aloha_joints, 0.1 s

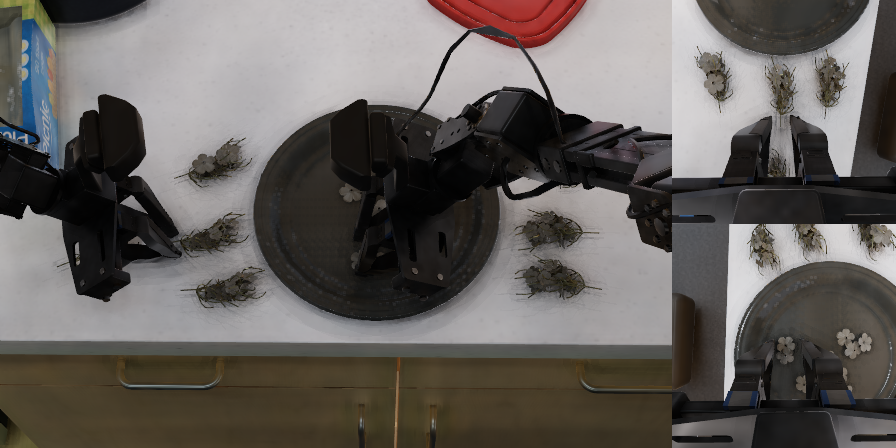R joints 26 54 -5 52 38 -110, 427 20 22, -2 54 -84, 100 6 2, 29. L joints 2 48 12 -63 40 135, 438 197 16, 13 -58 -81, -98 -22 -1, 19. Camera -1 -1 852, 48 5 -88, 3 -100 -4
[0.041, 0.831, 0.203, -1.105, 0.702, 2.349, 0.29, 0.452, 0.936, -0.090, 0.907, 0.669, -1.917, 0.44]

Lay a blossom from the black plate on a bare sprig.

[0.041, 0.831, 0.203, -1.105, 0.702, 2.349, 0.30, 0.451, 0.949, -0.091, 0.905, 0.675, -1.914, 0.43]
